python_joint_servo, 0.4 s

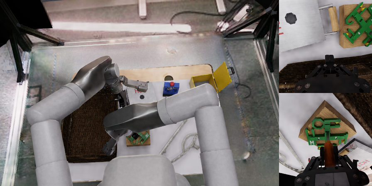R joints 96 -2 -118 -96 19 53 59, 322 24 116, 16 -17 -97, 75 67 0, 18. L joints -93 12 124 -59 -54 27 -62, 461 49 116, -19 -23 -96, -98 5 18, 0. Camera 14 -5 1238, 41 -1 -91, -7 -100 -2
right.servo_j([1.670, -0.033, -2.061, -1.679, 0.330, 0.921, 1.037])
right.gripper.move(0.018)
left.servo_j([-1.616, 0.209, 2.171, -1.029, -0.948, 0.470, -1.078])
left.gripper.move(0.000)

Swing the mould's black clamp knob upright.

right.servo_j([1.692, -0.026, -2.051, -1.691, 0.334, 0.920, 1.053])
right.gripper.move(0.000)
